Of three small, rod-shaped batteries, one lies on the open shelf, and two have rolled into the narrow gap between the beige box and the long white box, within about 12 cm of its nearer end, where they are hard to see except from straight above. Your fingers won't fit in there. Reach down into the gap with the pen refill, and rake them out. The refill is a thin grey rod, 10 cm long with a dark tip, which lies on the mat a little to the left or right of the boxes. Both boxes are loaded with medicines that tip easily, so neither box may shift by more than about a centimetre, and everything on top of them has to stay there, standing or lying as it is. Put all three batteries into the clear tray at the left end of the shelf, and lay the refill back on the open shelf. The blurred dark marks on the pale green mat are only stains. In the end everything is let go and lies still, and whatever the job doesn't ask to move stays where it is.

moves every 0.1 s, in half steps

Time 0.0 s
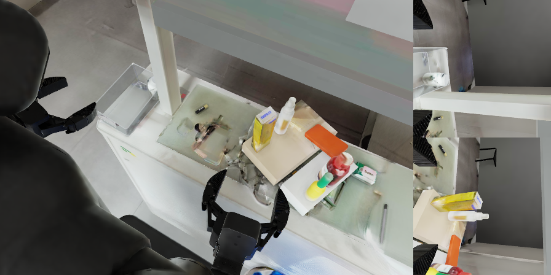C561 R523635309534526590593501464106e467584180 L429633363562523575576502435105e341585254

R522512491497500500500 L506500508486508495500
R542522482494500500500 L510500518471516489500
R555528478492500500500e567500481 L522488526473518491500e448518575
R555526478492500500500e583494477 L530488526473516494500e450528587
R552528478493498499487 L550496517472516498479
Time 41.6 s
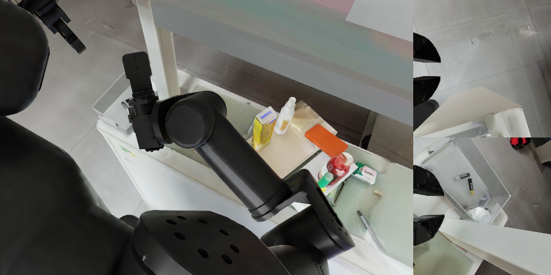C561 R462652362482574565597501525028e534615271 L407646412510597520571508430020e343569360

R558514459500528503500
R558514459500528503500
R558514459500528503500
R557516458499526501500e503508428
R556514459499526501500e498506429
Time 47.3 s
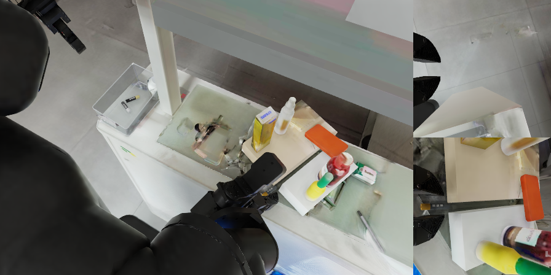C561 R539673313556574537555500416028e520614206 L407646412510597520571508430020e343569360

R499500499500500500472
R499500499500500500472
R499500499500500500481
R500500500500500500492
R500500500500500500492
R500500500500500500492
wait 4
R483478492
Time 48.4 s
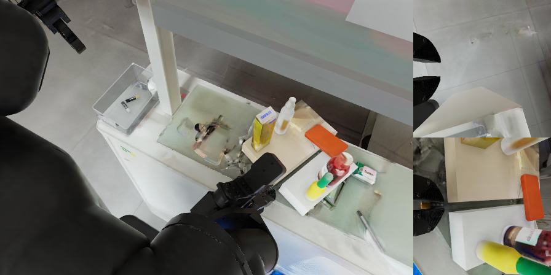C561 R538672312556574537554500416009e519614206 L407646412510597520571508430020e343569360

R464458482500498500492
R448458503501488501492
R444468524502480504492e486508500
R444474541503476506492e485518513
R449476548504476504492
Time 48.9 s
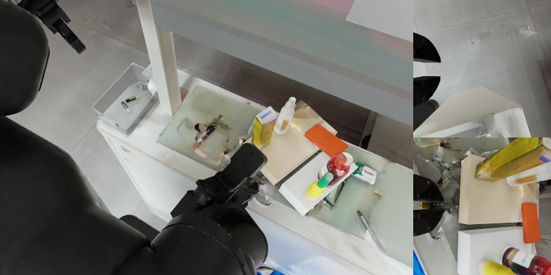C561 R525665316549575544566502425009e518615206 L407646412510597520571508430020e343569360

R452478551506474503492
R447480552504474504492
R447482549504474504492e495522531
R447482552506474503492e491524533
R447482549506474503492
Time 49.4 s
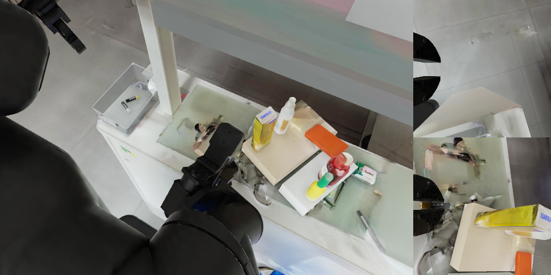C561 R512661328534575557582506443009e519619214 L407646412510597520571508430020e343569360

R446482551506474503492
R446484548504474504492
R443484548504474504492
R446484548504474501492e495522548
R443486548504474501492e494522550
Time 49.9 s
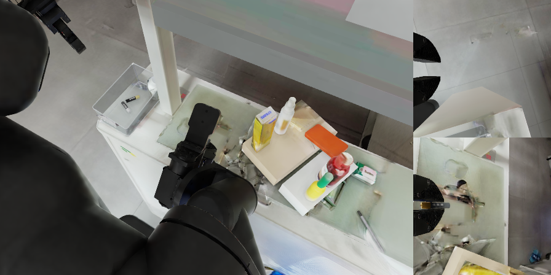C561 R497658339517574565593510464009e520623225 L407646412510597520571508430020e343569360

R443484548506474503492
R444484547506472503492
R443484545504474501492
R443484545504474501492
R440484545504472501492
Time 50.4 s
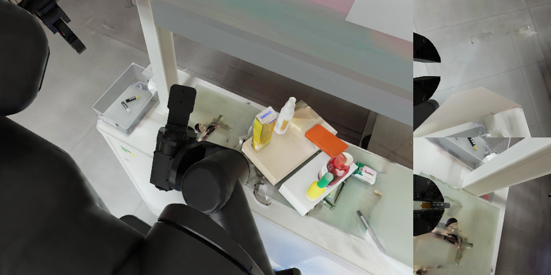C561 R483655348501572569598512486009e521626237 L407646412510597520571508430020e343569360

R443486545504474501492
R442484544504474501492
R440484542503474500492
R440484542503474500492e489502570
R437486542501472501492
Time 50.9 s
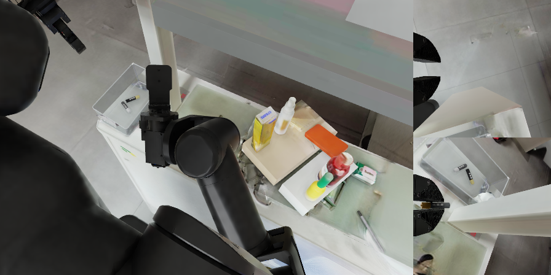C561 R466652359482571568598513513009e521627254 L407646412510597520571508430020e343569360

R440488542501474501492
R440486542503474500492
R440490540501472499492
R439492538499472499492
R439498538497472497492e513462587
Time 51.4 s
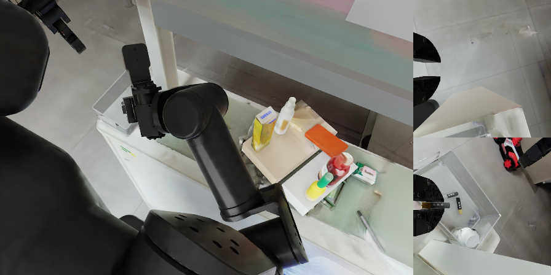C561 R450651368465571561592514536009e519623272 L407646412510597520571508430020e343569360

R437502537496472496492e515452589
R447520532494472492492
R448532528493472493492
R465546522490478493492
R481544517491484495492e503460549
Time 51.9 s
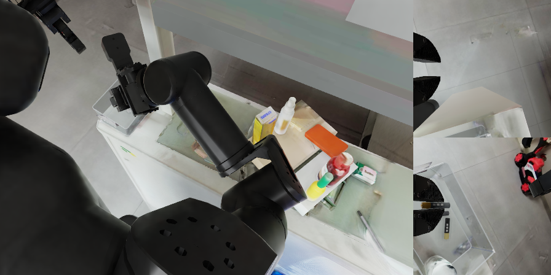C561 R438659374455576547582514555009e520614289 L407646412510597520571508430020e343569360

R489538514493488496492e507464539
R497522509496494496492
R497516509497496497492
R490516507497494497492
R493518507497494497492
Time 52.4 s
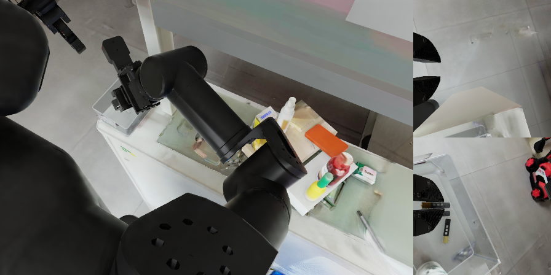C561 R436665376455580540579515560009e520609295 L407646412510597520571508430020e343569360

R492514506499494499492e503478520
R496512507499496499492e505478518
R499512507497496497492
R497512506497496497492
R493510504
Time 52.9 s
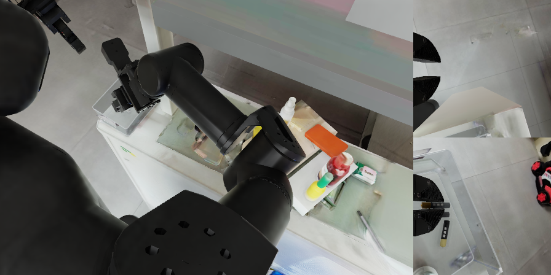C561 R435669377454581537577515562009e519605299 L407646412510597520571508430020e343569360

R496506504500498500514
R496500502500498500512e502492507
R497496503500498500509
R500496503
hold
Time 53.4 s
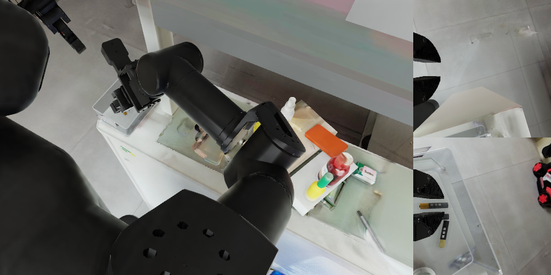C561 R435670377454581536576515563019e520605299 L407646412510597520571508430020e343569360

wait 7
R506474494506508503500
R512450490510516504500
R518440484510518507500
R519440483512516508500
R529446481511518505500
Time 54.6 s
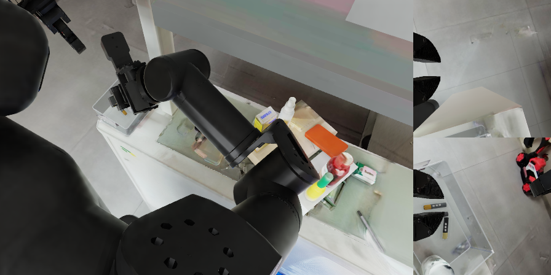C561 R438658375456577547583513555019e524608293 L407646412510597520571508430020e343569360

R536450479511522505500
R545462476509526505500
R555476472506526506500e534518436
R557486469504526504500e534516436
R560488469504526501500
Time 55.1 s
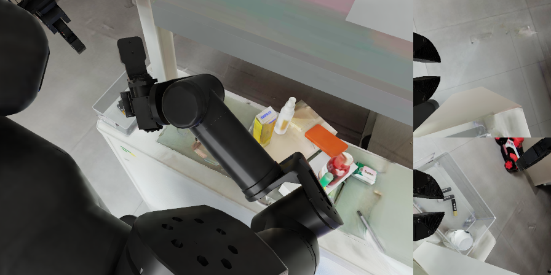C561 R452649369468571563593513534019e531614277 L407646412510597520571508430020e343569360

R532494478501514501500
R528494480501512501500
R535490481501516501500
R535494478499514501500
R521496487500508500500
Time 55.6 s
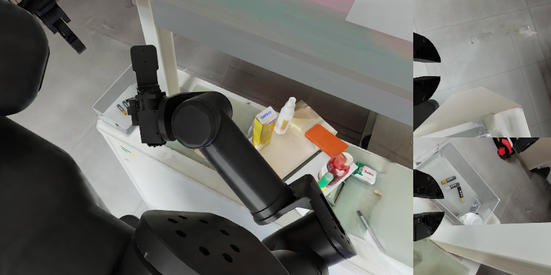C561 R459647364474570566596514523019e534616269 L407646412510597520571508430020e343569360

R518496490500508500500
R520496488500508500500
R520496488500508500500
R517498491500506500500
R514498491500506500500
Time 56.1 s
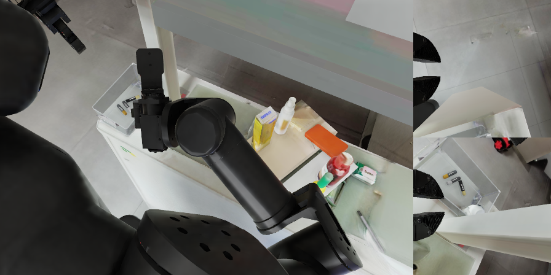C561 R463646362479570568598513517019e535616265 L407646412510597520571508430020e343569360

R517496491500506500500
R514496491500506500500
R514498494e497506486
R506500494
hold
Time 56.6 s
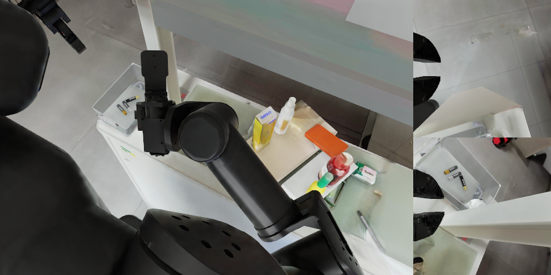C561 R466646360481570568598514514019e535617263 L407646412510597520571508430020e343569360

hold
hold
hold
hold
hold
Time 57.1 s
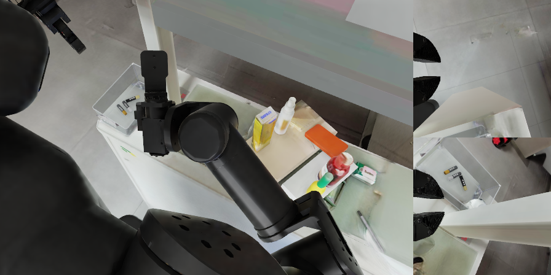C561 R466646360481570568598513514019e535617262 L407646412510597520571508430020e343569360

hold
hold
hold
hold
hold
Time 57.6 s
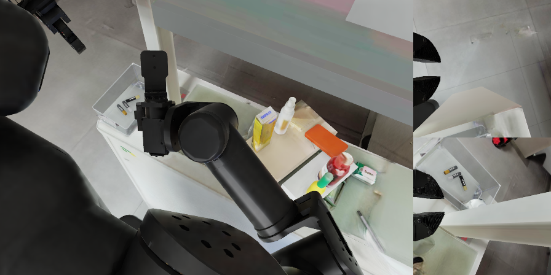C561 R466646360481570568598513514019e535617262 L407646412510597520571508430020e343569360

hold
hold
hold
hold
hold
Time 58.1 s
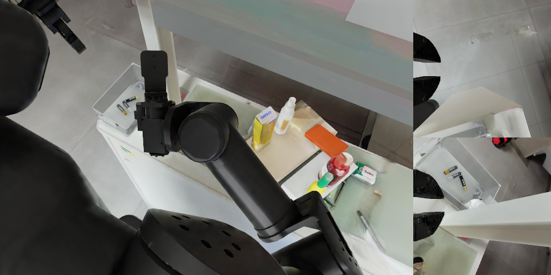C561 R466646360481570568598513514019e535617262 L407646412510597520571508430020e343569360

done
